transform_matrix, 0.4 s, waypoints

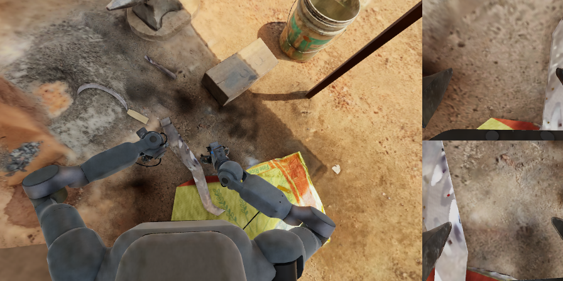R 389 -128 204, 49 15 -86, 38 -92 5, 101. L 377 150 166, 4 8 -100, 63 -77 -3, 101. Camera 152 -6 1320, 25 -11 -96, -2 -99 10
right matrix: 0.785 0.376 0.493 0.389 0.349 -0.925 0.151 -0.128 0.512 0.054 -0.857 0.204; gripper: 0.101
left matrix: 0.774 0.632 0.043 0.377 0.628 -0.775 0.076 0.150 0.081 -0.032 -0.996 0.166; gripper: 0.101

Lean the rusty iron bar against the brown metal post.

right matrix: 0.799 0.488 0.351 0.382 0.472 -0.871 0.135 -0.084 0.372 0.058 -0.926 0.176
left matrix: 0.774 0.624 0.111 0.372 0.614 -0.781 0.109 0.210 0.155 -0.017 -0.988 0.185
